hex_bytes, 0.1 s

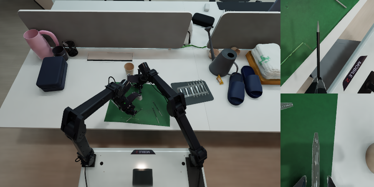R -48 939 614, -57 80 20, -3 -26 96, 27. L -43 846 342, 45 86 -23, 59 -49 -65, 2. Camera 958, 0 87 49, 100 0 0

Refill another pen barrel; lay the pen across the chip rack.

7F97FD80F800800800B0C800800800800800800FFF
